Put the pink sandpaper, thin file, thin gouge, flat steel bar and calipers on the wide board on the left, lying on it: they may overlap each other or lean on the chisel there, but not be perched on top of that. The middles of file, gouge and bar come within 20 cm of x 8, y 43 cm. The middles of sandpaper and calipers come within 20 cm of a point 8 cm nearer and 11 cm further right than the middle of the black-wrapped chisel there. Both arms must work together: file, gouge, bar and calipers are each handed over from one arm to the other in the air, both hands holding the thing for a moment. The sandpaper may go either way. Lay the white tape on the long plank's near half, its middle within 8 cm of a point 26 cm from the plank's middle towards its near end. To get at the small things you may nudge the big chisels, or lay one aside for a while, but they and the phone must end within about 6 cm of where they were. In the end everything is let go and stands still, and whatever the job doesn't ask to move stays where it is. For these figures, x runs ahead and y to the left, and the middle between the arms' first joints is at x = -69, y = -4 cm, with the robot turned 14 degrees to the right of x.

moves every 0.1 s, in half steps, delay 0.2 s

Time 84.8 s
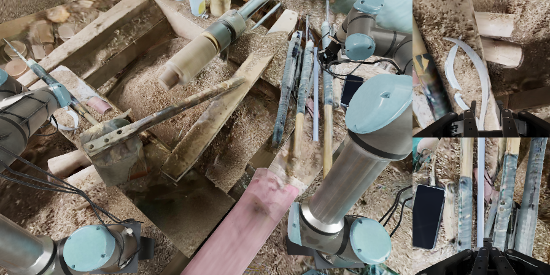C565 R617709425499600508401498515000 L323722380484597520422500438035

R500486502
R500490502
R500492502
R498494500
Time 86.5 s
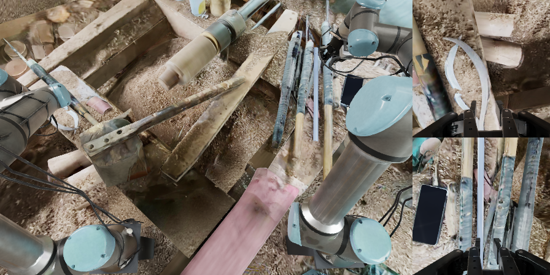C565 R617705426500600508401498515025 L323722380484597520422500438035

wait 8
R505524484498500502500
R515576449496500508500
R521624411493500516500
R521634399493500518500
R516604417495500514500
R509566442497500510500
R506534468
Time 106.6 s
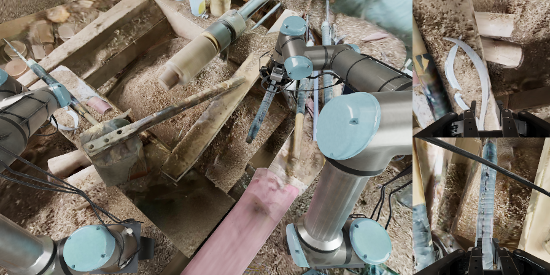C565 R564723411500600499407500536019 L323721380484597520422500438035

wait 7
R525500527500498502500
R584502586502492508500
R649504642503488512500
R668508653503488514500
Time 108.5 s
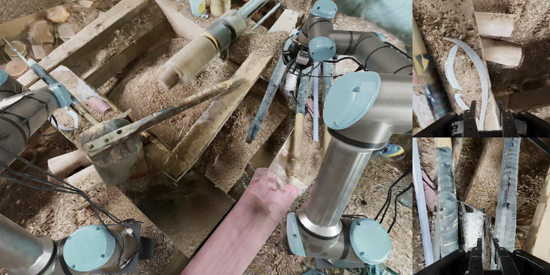C565 R586723432494600502405494530019 L323721380484597520422500438035

R500504502
R500504502
R500504502
R500504502
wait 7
L514494509500506500500
L550478535500520498500
L609450572498544498500
L683418607498570498500
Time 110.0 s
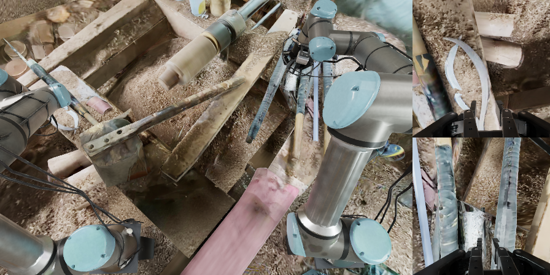C565 R586723432494600502405493530019 L324721380484597520421500439035

L665426594498564498500
L729400610498584500500
L678422579498566500500
L748392587498588500500
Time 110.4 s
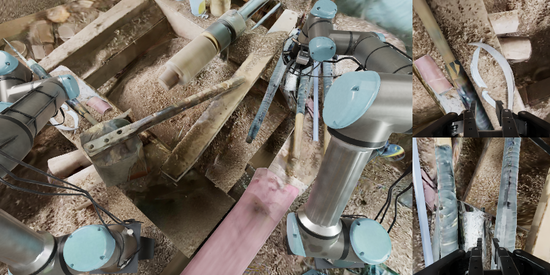C565 R586723432494600502405493530019 L340714390489597522410500457035

L695414564498568500500
L773382562498594498500
L716406543498574498500
L791374529500600498500
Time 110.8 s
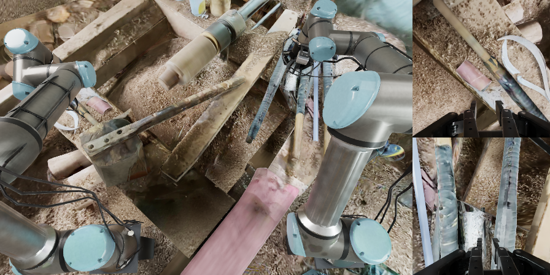C565 R586723432494600502405493530019 L365703400497597523401500488035

L728400516500578500500
L797370493500602498500
L729398486500580500500
L789368455502602498500
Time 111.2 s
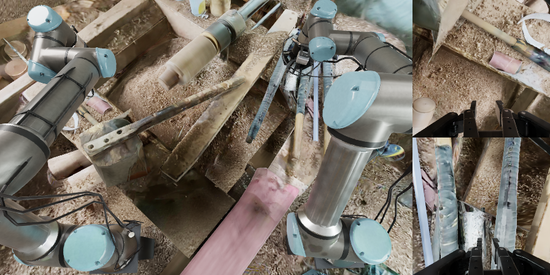C565 R586723432494600502405493530019 L392692405505597522402500520035

L720398457502578498500
L766372423502598496500
L700402434502574498500
L733382402502590496500
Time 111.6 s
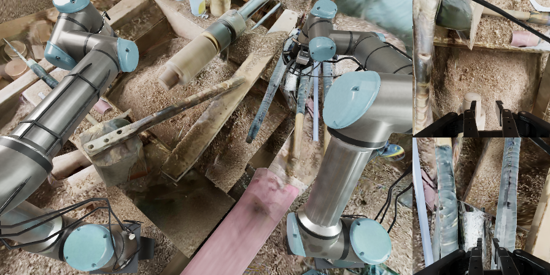C565 R586723432494600502405493530019 L427677402514597519419501558035

L674410419502568498500
L694396392502580496500
L691392375504584496500
L679394371504582496500
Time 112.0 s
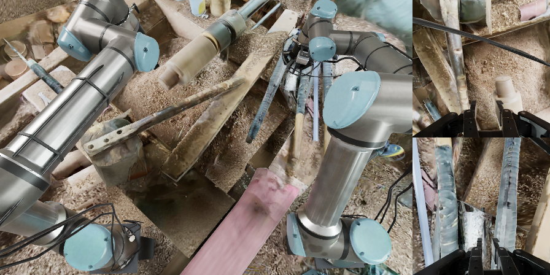C565 R586723432494600502405493530019 L452664392521597513443501582035

L644412387504568496500
L596438419502546496500
L557462449502528498500
L529480473500514498500
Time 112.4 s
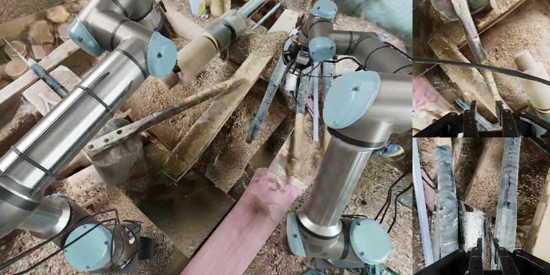C565 R586723432494600502405493530019 L472654380525596508469500595035

L515490487500506500500
L506494494
L504496496
hold
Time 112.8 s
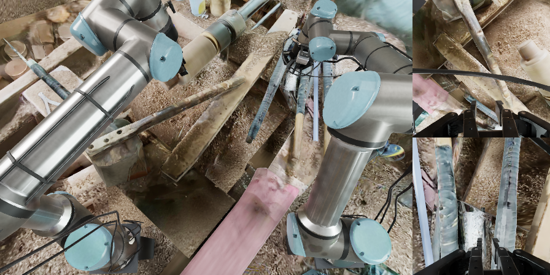C565 R586723432494600502405493530019 L478649374527596505480500598035

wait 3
R498534500502500506500
R492594496503500514500
R488626491505500520500
R491614490503500518500
R492582492503500512500
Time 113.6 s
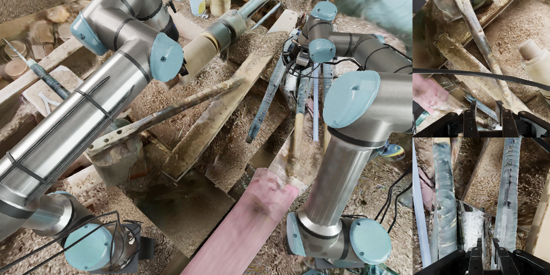C565 R586724432493600503405492530019 L479649374527596505480500598035

R494548494502500508500
R496526496
R496518496
R496518496
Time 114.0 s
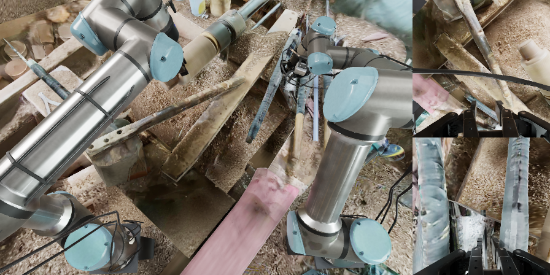C565 R585736432486599505406485530019 L479649374527596505480500598035

R494516496
R494514496
R494514498
R494514498
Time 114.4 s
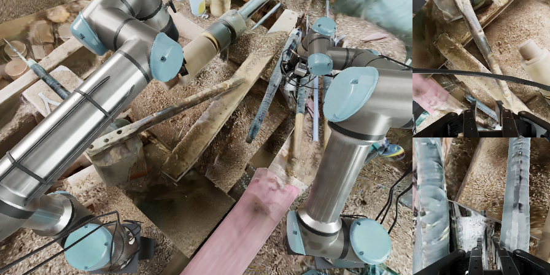C565 R585737431486599505406485530019 L479649374527596505480500598035

R494512498
R494512498
R494512498
R494512498
R494512498
R494512498
R494510498
R494510498
R496506498
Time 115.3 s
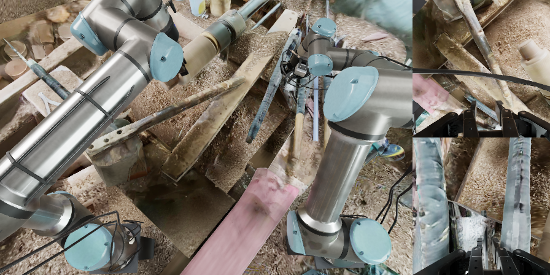C565 R585738431485599505406484530019 L479649374527596505480500598035

R496506498
R496506498
R496506498
R496506498
R496506498
R496506498
R496506498
R496504498
R498504498
R498502498
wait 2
R498504498
R498506498
R498508498
R500508500
R500510500
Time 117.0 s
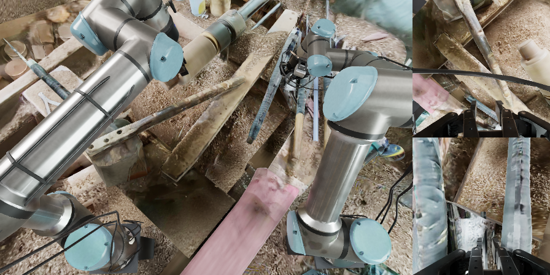C565 R585739431485599505406484530019 L479649374527596505480500598035

R500510500
R500510500
R500510500
R500508500
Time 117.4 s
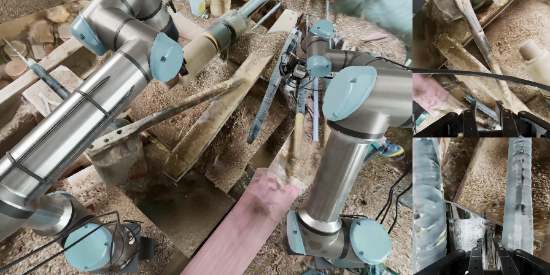C565 R585740431485599504406484529019 L479649374527596505480500598035

R500508500
R500506500
R502504500
hold
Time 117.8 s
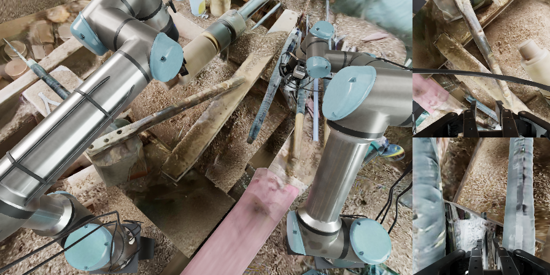C565 R585741431485599504406484529019 L479649374527596505480500598035

hold
hold
hold
R502502500
R502504500
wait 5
R500504498
hold
hold
hold
hold
R500500498
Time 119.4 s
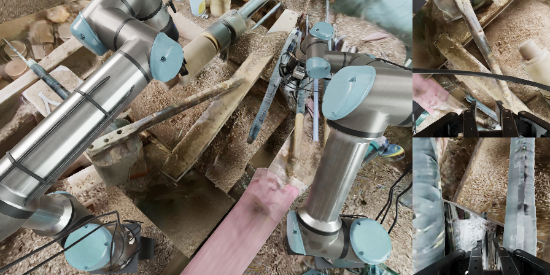C565 R585741431485599505406484529019 L479649374527596505480500598035

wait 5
R500500498498500498480
R500500498498500498480
R500500498498500498480
hold
R500496500500500500489
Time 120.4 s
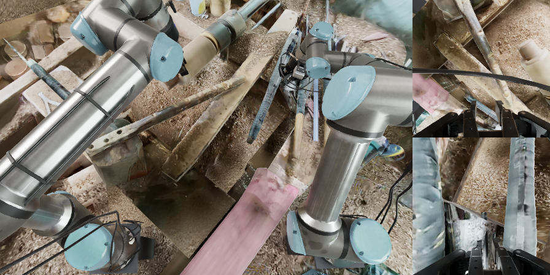C565 R585742431485599504406484529015 L479649374527596505480500598035

R500496500500500500489
R500496500500500500489
hold
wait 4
R500496502
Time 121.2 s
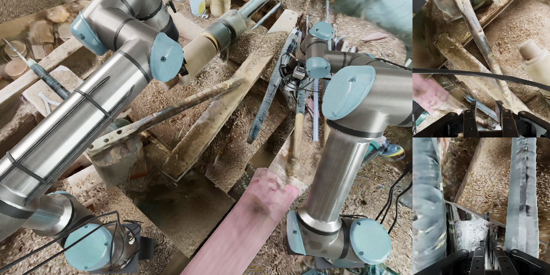C565 R585742431485599504406485530011 L479649374527596505480500598035

R500498504
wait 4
R500496500
R502490498
R504482498500506500490
R506474496500508500490
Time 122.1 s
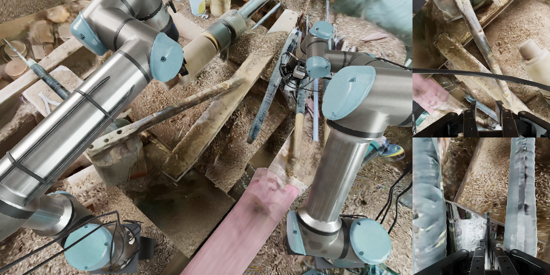C565 R585741431485599504406485529011 L479649374527596505480500598035

R508464496500510500490
R508458496500510500490
R506454496500508500490
R504452496
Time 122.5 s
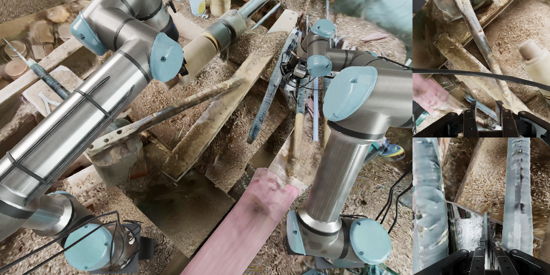C565 R585738431486599505406485532011 L479649374527596505480500598035

R504450498
R504450498
R504450500
R502458500
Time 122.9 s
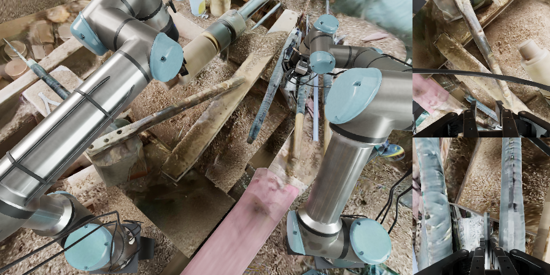C565 R586734431486599505407485534011 L479649374527596505480500598035

R502458500
R502456498
R502454498
R502452498
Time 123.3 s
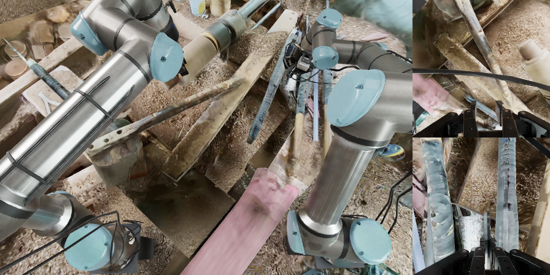C565 R586728431486599505407485534011 L479649374527596505480500598035

R502450498
R502450500
R502460500
R502460500
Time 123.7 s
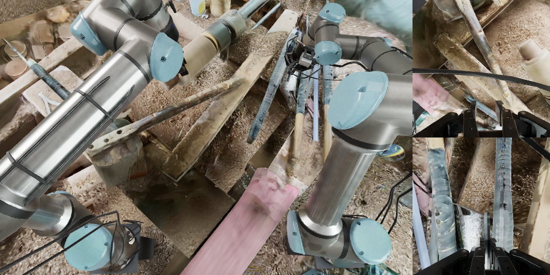C565 R586723431486599505407485534011 L479649374527596505480500598035

R502460498
R502456498
R502462498
R502472498
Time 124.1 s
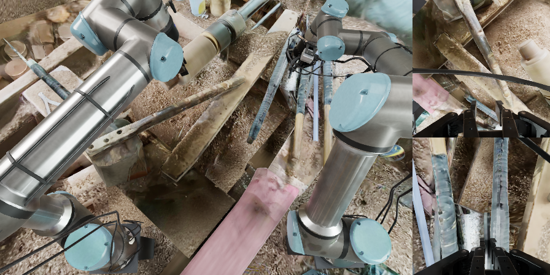C565 R586717431486599505407485534011 L479649374527596505480500598035

R502482500
R502490500
R502494500
hold
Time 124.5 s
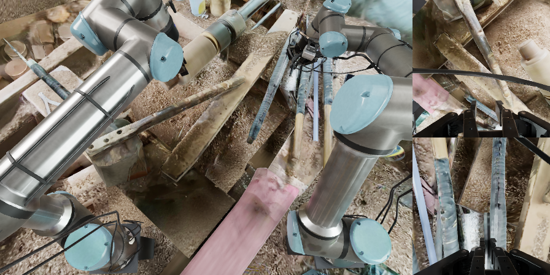C565 R586714431486599505407485534011 L479649374527596505480500598035

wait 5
R496500498500498500490
R484494495500490500490
R466486492502478498490
R445476485502464496490
R421464480504450494490
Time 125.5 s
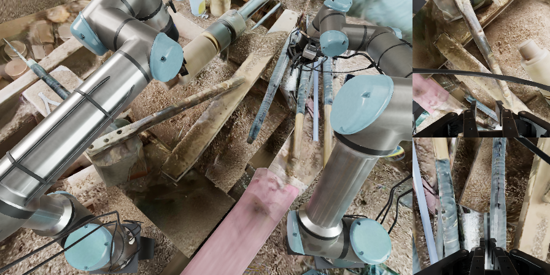C565 R586713431486599505407485534011 L479649374527596505480500598035

R399454471504436494490
R380444464506424492490
R362434453506412492490
R349426442506400492490
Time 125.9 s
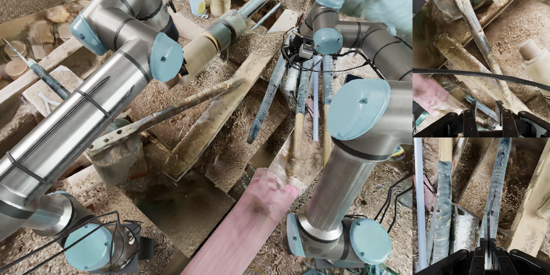C565 R578709428487599504402486516011 L479649374527596505480500598035

R339420432506392490490
R334416421506386490490
R330412411508380490490
R331410401506378490490
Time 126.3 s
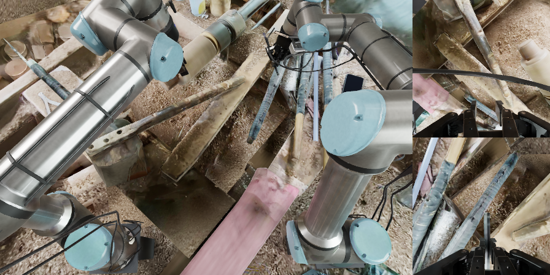C565 R560700422489599502403490476011 L479649374527596505480500598035

R333408393506376490490
R340408386506376490490
R346410382506378492490
R356412379504380492490
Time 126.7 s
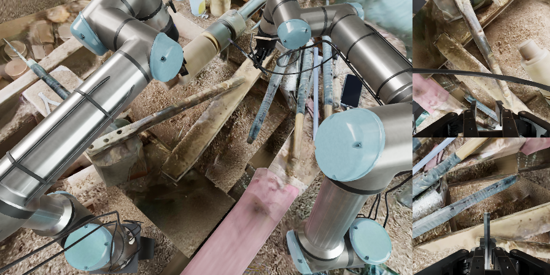C565 R540690411493600500426495432011 L479649374527596505480500598035

R368416379504386492490
R382422382504394492490
R397430389502404494490
R411438399502414494490
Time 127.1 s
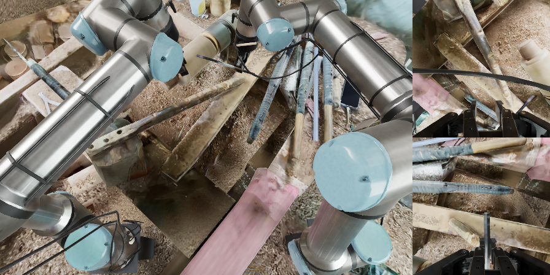C565 R525680399496600499462498407011 L479649374527596505480500598035

R426448412502426494490
R442458429502440496490
R459470448500456496490
R474480467500472498490
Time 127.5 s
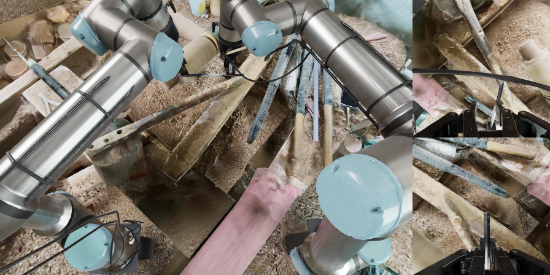C565 R512671385499600500504500400011 L479649374527596505480500598035

R485488479500484498490
R493494490500492500490
R496498494
R496500498
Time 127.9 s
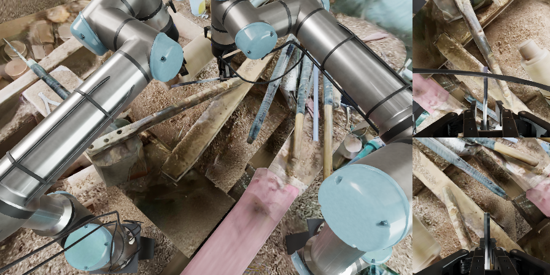C565 R508668380500600500518500402011 L479649374527596505480500598035

hold
hold
hold
hold
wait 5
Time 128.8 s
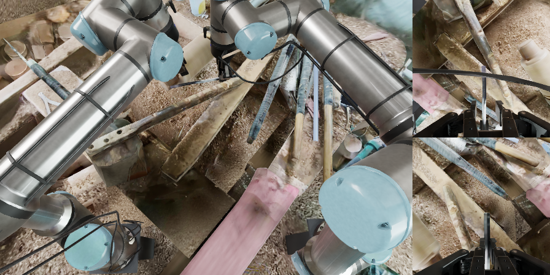C565 R508668379500600500519500402011 L479649374527596505480500598035

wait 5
L508524504
L526578509
L542632510
L546646508
L536618504
L524580501
L512546499
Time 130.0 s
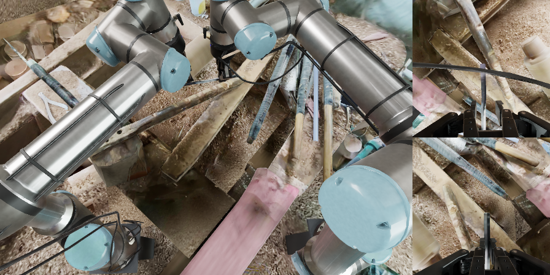C565 R507668379500600500519500402011 L483661375527596505480500598035

L506522498
L504512500
L502506500
hold
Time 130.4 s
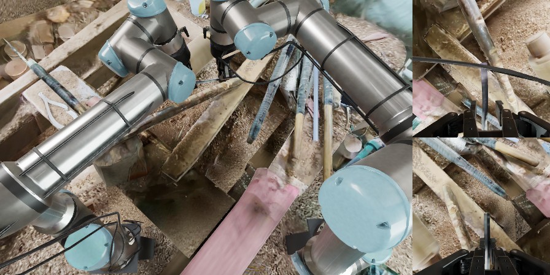C565 R507668379500600500519500402011 L485668375527596505480500598035

hold
hold
L500502500500502500464
L500500500500502500464
L500500500500502500464
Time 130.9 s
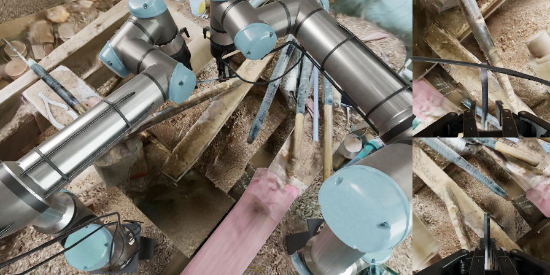C565 R507668379500600500519500402011 L485668375527596505480500598035

hold
L500500500500500500479
L500500500500500500489
L500500500500500500489
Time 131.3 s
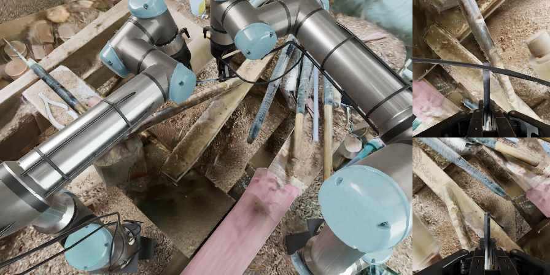C565 R508668380500600500519500402011 L485669375527596505481500598012

L500500500500500500489
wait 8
R500500498500500500514
R500500498500500500507
R500500500500500500507
R500500500500500500507
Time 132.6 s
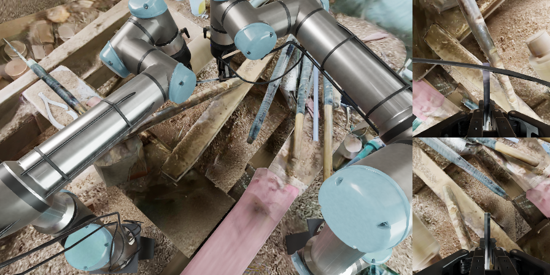C565 R508668380500600500519500402011 L485669375527596505481500598012

hold
hold
hold
hold
